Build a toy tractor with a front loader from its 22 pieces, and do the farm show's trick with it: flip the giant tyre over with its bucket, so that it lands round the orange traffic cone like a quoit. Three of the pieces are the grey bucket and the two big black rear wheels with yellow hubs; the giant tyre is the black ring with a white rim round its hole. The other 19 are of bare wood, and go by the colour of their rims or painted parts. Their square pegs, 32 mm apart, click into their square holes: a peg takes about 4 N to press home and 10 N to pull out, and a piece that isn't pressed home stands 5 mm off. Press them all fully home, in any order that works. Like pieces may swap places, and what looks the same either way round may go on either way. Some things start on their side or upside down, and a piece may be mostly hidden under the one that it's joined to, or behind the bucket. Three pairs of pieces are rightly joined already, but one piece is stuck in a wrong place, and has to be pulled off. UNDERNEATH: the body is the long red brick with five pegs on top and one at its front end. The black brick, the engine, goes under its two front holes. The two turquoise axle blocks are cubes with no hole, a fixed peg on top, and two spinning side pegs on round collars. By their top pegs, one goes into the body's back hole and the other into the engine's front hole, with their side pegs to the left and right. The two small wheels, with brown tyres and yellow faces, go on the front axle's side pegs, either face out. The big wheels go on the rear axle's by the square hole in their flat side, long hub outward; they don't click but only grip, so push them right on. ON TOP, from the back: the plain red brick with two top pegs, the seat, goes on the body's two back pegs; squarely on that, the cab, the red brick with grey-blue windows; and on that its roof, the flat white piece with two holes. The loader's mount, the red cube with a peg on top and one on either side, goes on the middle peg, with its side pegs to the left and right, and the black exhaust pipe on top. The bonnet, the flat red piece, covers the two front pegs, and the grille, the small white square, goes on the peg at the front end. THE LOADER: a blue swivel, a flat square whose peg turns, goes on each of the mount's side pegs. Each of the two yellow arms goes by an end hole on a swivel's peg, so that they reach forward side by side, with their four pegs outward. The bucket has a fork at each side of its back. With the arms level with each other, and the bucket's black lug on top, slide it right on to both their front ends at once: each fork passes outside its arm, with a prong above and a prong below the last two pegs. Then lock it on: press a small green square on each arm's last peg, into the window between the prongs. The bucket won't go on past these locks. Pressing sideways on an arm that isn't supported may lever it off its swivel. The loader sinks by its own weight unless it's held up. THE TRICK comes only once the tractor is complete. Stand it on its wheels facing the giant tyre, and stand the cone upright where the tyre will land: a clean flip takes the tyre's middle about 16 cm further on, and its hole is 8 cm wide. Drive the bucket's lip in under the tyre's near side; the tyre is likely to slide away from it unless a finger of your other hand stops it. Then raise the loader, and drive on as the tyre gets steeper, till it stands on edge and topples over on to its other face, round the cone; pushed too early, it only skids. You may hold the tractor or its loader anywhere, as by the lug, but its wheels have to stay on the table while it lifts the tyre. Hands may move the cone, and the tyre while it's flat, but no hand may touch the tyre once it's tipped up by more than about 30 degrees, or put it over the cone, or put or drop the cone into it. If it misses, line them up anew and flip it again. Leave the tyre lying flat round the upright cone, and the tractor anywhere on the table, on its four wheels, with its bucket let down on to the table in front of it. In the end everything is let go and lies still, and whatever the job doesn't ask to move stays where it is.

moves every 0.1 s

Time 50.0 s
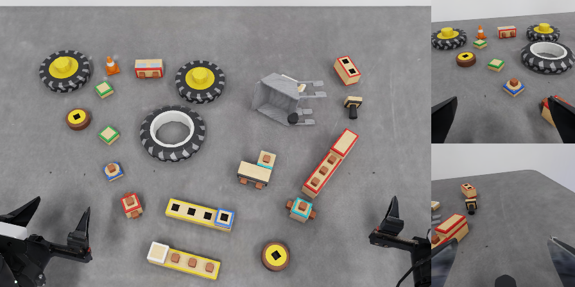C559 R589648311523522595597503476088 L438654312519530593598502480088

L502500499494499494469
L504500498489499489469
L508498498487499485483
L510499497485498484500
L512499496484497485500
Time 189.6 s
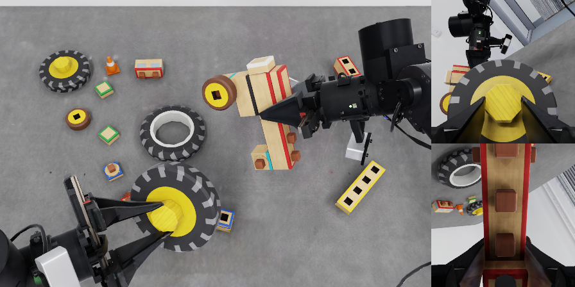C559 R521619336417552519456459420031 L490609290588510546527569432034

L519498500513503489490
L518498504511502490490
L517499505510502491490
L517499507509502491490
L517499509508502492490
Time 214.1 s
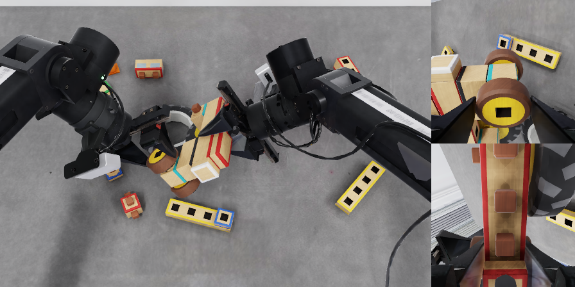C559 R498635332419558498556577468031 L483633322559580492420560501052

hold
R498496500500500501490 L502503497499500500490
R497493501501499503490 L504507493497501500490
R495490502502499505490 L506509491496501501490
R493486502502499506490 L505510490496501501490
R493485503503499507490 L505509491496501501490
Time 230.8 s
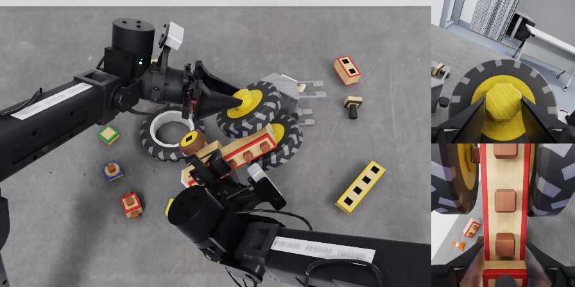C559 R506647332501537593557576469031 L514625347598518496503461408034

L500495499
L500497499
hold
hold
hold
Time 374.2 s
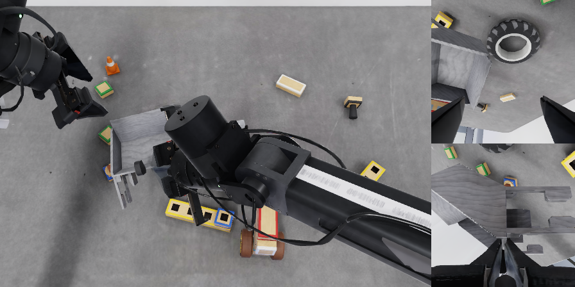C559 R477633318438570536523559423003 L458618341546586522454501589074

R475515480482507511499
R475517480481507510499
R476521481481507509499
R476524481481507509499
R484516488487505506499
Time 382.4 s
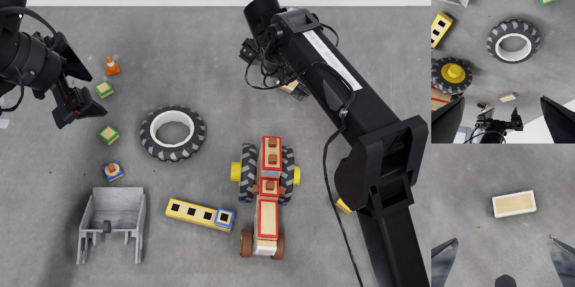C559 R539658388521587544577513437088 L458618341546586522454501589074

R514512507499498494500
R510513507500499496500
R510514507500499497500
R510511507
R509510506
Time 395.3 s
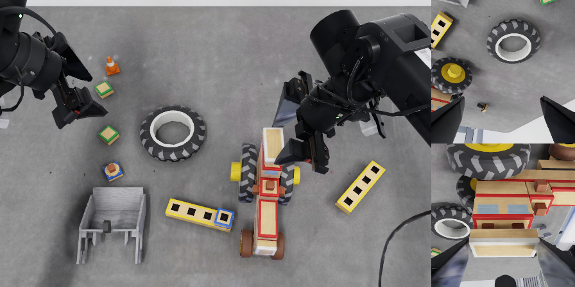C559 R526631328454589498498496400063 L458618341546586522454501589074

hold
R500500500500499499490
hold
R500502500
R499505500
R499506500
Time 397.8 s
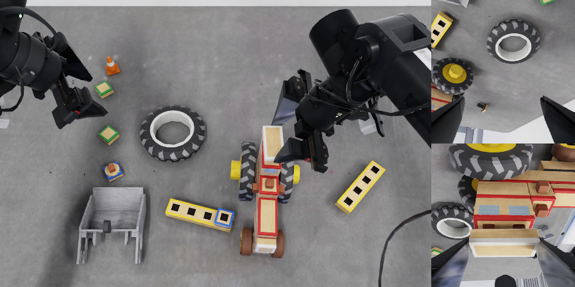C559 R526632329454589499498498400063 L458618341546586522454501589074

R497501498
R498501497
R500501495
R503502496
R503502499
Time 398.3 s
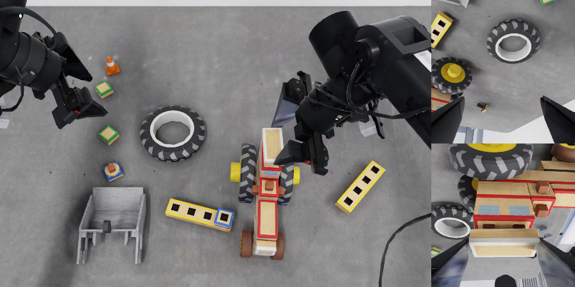C559 R526632328454589499499498400063 L458618341546586522454501589074

R502502501
R500502502
R500502502
R499503502
R499503502
R500503502
R500503501
R500503501
R500503501
R500503501
R500503501
R500503501
R500503501
R500503501
R500503501
R500503501
R500503502
R500502502
R500501501
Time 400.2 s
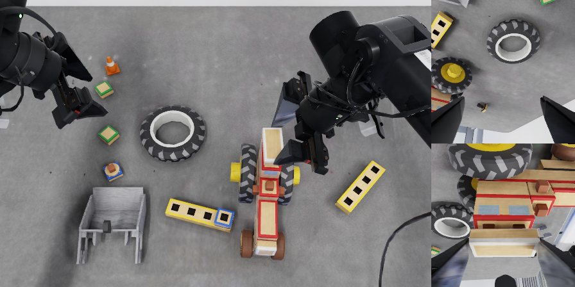C559 R526632328453588498499497400063 L458618341546586522454501589074

R502501501
R503501500
R502501502
R500501504
R499501503
R497501502
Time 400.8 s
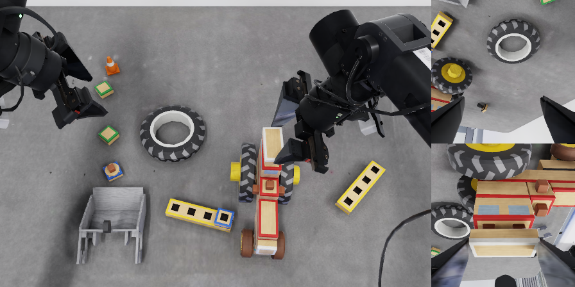C559 R526632328454589498499497400063 L458618341546586522454501589074

R499501499
R500501498
R501502499
R501502501
R501503502
R501504502
R501503502
R501503502
R501503501
R501503502
R501503502
R501503502
R501503502
R501503502
R501503501
R501503501
R501503502
R501503502
R501503501
R501499501
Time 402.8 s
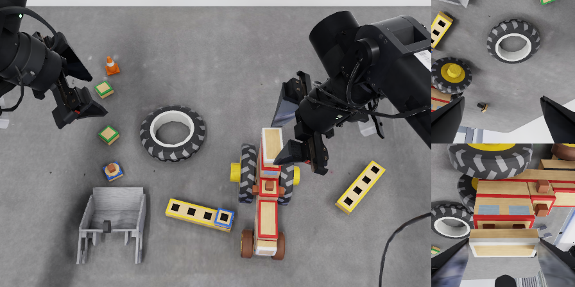C559 R526632328453588498499498400063 L458618341546586522454501589074

R501495501
R501496501
R500496501
R500496502
R500496502
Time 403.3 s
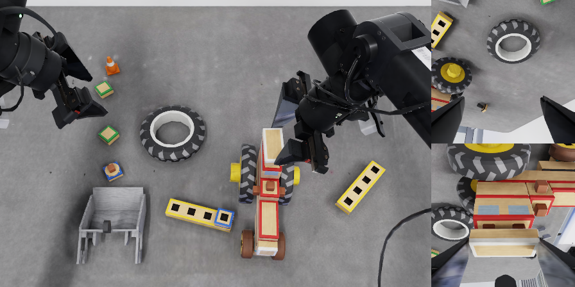C559 R526632328455589497499496400063 L458618341546586522454501589074

R500496502
R500496502
R500497501
R500497501
R500497502
R500498501
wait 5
R500500499502502500490
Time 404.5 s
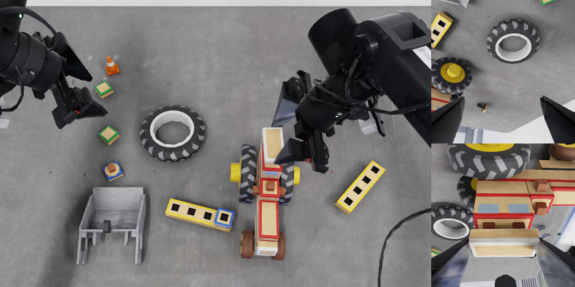C559 R526631328454589498498496400063 L458618341546586522454501589074

R501500499504504499490
R501501501503503499490
R500504501
R500505501
R500505501
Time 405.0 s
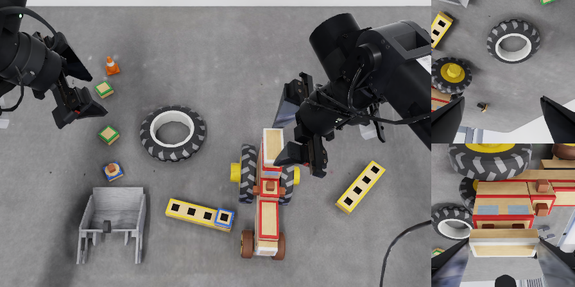C559 R526632328454589501495499400063 L458618341546586522454501589074

R501504500
R501503500
R501502500
R501502499
R501502499
R501502500
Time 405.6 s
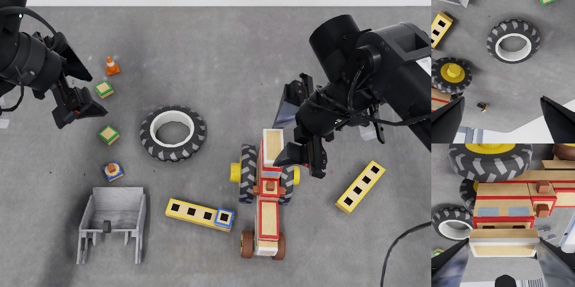C559 R526632328454589502495499400063 L458618341546586522454501589074

R500502500
hold
R503507499499500497490
R506513498498500495490
R508517498498500494490
R510519497497500493490
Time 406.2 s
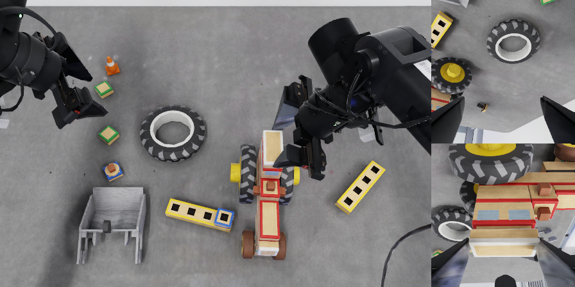C559 R526633328455589502495500400063 L458618341546586522454501589074

R510519497497500492490
R510518497497500492490
R510517498497500492490
R507512499498500494490
R504507500499500496490
R502505500500500497490
R500503501500499499490
R500503501
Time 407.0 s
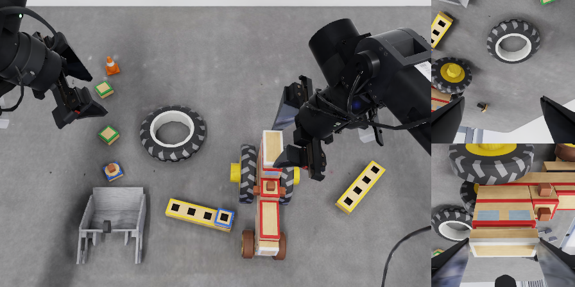C559 R526633328454589503495501400063 L458618341546586522454501589074

R500504500
R501505500
R501505500
R501505500
R501505500
R500504500
R500504500
R501504500
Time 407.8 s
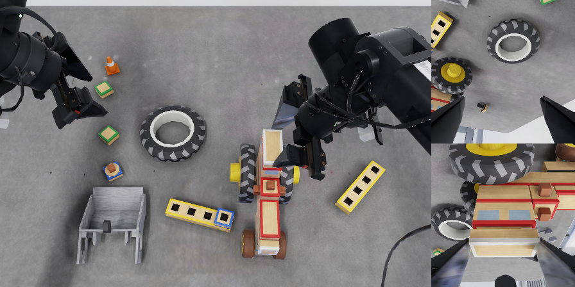C559 R526634328454589503496501400063 L458618341546586522454501589074

R501503499
R501503499
R501503499
R501503500
R501503500
R501502499
R501502499
R501503499
R501503499
R504508498498500496490
R508514497497500494490
R512520496495500491490
R515524495494501489490
R515523495495501489490
R514519495496501489490
R514518496497501489490
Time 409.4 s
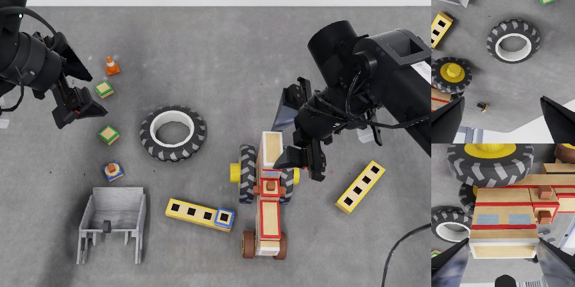C559 R526635328454589501497500400063 L458618341546586522454501589074

R510511498498501493490
R505504500500500496490
R502502501501500498490
R499499501501500500490
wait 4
R500500500500500499522
R500500500500500499522
R500500500500500500517
R499494501
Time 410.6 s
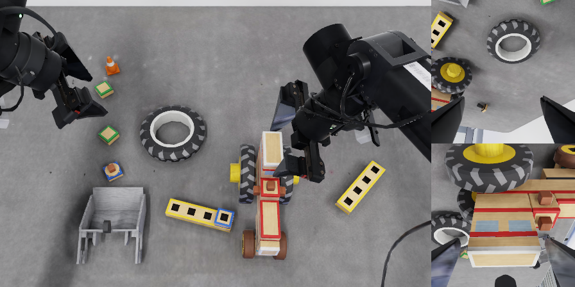C559 R526637328457590500498499400083 L458618341546586522454501589074

R499494501
R499494500
R499496500
R499498500
hold
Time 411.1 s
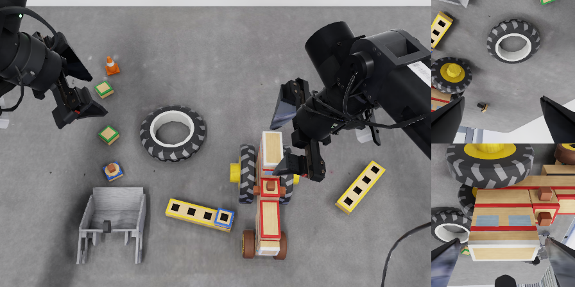C559 R526635328455589501498500400083 L458618341546586522454501589074

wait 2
R503494500
R506489500
R513481500502499499475
R517476500504497499475
R519481503509493498486
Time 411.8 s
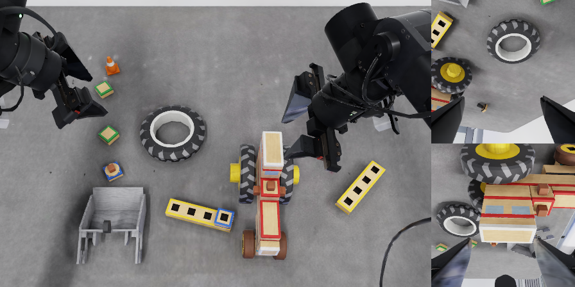C559 R531627329455589504499504400060 L458618341546586522454501589074

R520489505513489496500
R520496507516488494500
R519500509518488494500
R518503511518488494500
R518504513518487493500
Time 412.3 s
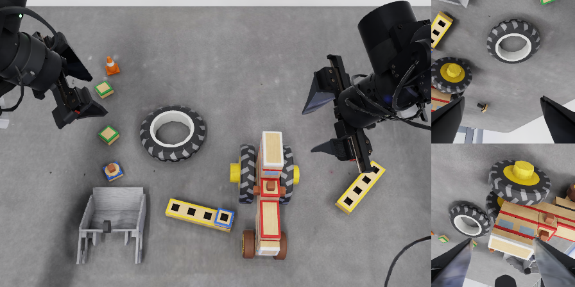C559 R540625331459589518518527405059 L458618341546586522454501589074

R518506514518487492500
R518507514518488491500
R518508515518488491500
R518508516519488490500
R518509516519489489500
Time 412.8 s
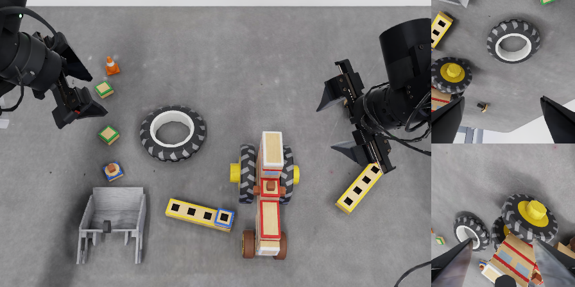C559 R548630336466588534539546420059 L458618341546586522454501589074

R518509517518489489500
R518510518518489488500
R518511518518489487500
R518511518518490487500
R518511519517490487500
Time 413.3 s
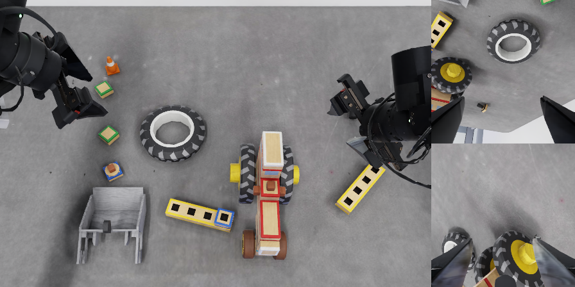C559 R556637341474583549560554441059 L458618341546586522454501589074

R518511519517491485500
R518511519517491484500
R518511520517491484500
R518511521517492484500
R518512521516493483500
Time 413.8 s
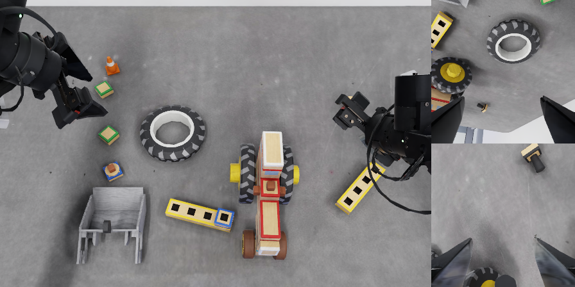C559 R564645348484575564579549462059 L458618341546586522454501589074

R517512521516493482500
R517514522515493482500
R517514523514494482500
R517514523514495481500
R517514523514495480500
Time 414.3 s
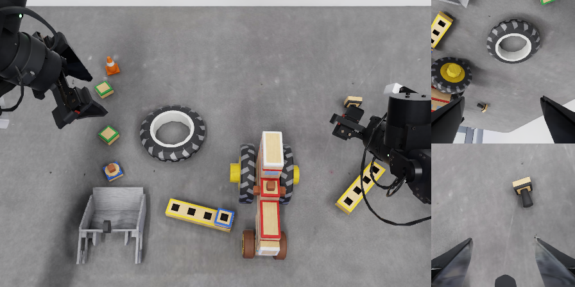C559 R572655356497565575593530478059 L458618341546586522454501589074

R517514525514496480500
R516513525513496481500
R510506518509498487500
R508504516508499489500
R507505517507499490500
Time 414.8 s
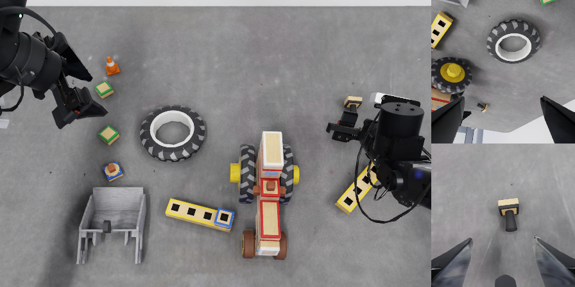C559 R578662364507555583598510485059 L458618341546586522454501589074

R506508515506499490500
R506505513506499491500
R505501510505500494500
R503500509504500496500
R502500509503500498500
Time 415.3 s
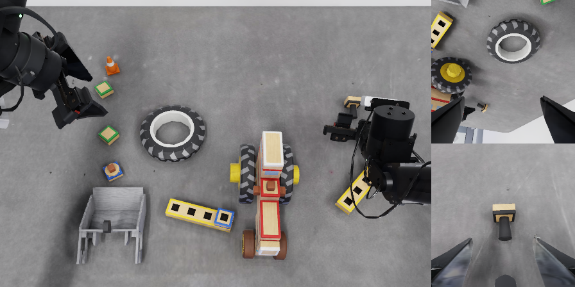C559 R579666368511551585599501487059 L458618341546586522454501589074

R502501509
R502502508
R502502508
R501501507502500499500
R500499505
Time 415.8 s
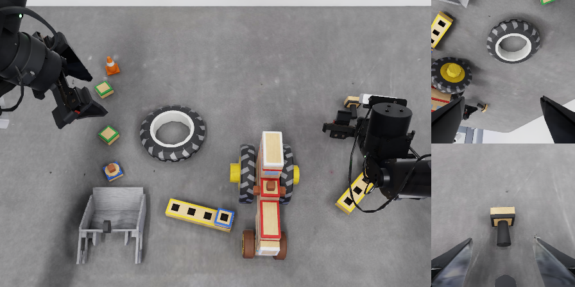C559 R580667371511551585599500487059 L458618341546586522454501589074

R500498503
R500498502
R500498502
hold
hold
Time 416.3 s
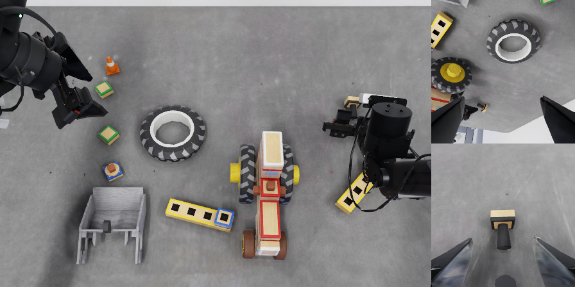C559 R580667371512549586599500486059 L458618341546586522454501589074

hold
hold
R501500503498498500500
R502500506496496500500
R501500505495496500500
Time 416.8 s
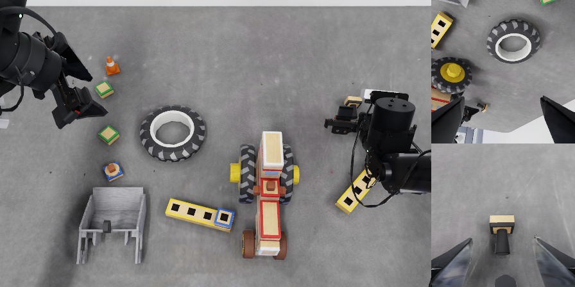C559 R581666373510551586599500488059 L458618341546586522454501589074

R499504504496497500500
R498506504498498501500
R498506505
R499503504
R499500502
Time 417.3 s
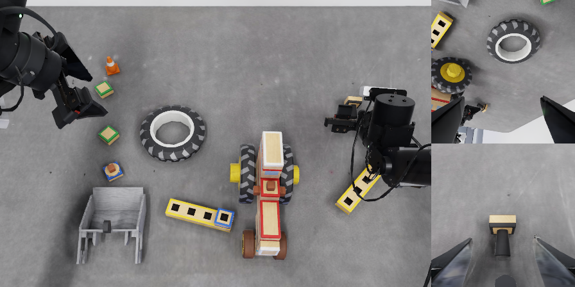C559 R581668375509553584600500490059 L458618341546586522454501589074

R499499501
R498499501
R498499500
hold
R499504506
R500508511
R501508510
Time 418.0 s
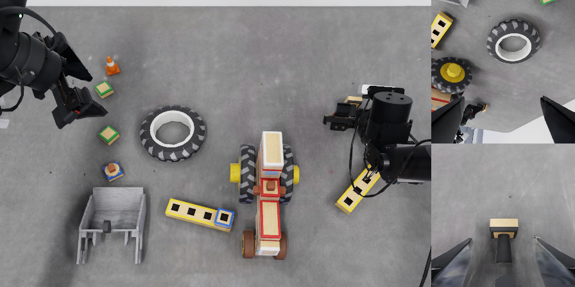C559 R581670377508553584600500491059 L458618341546586522454501589074

R501506508
R500504508
R500504508
R500504507
R500504507
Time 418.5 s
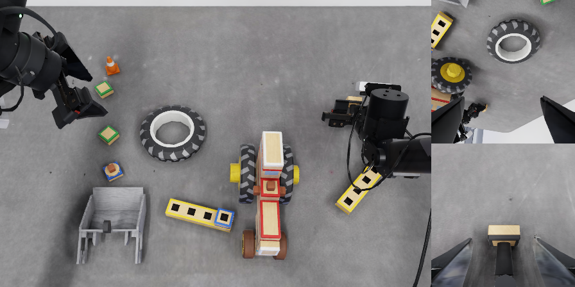C559 R581672381508553584600500491058 L458618341546586522454501589074

R500504506
R500504506
R501502503499500500460
R500501501499500500460
R500501500499500500460
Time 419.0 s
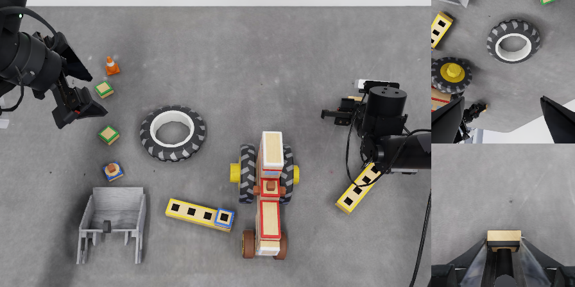C559 R582673383508553584600500490031 L458618341546586522454501589074

R500501499500499500471
R500501499500499500471
R500501499500500500471
hold
hold
hold
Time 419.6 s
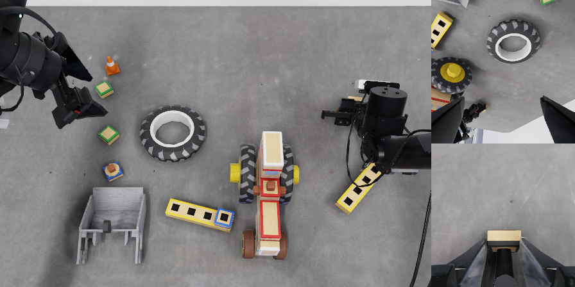C559 R582673383507553584600500491031 L458618341546586522454501589074

hold
R500493499
R500486499
R498471495
R495460492
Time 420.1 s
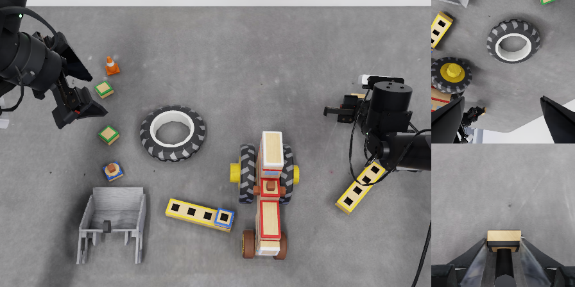C559 R582669382508554584600500491031 L458618341546586522454501589074

R488455484498497498490
R483457476495495496490
R479461469493493494490
R478464466493492493490
R476468463492491492490
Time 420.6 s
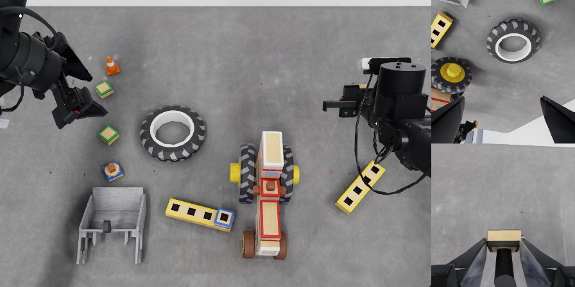C559 R572646369504559581600493501031 L458618341546586522454501589074

R475470462492491491490
R477476465493492491490
R481481468494492491490
R483483472495493492490
R482482472496493492490
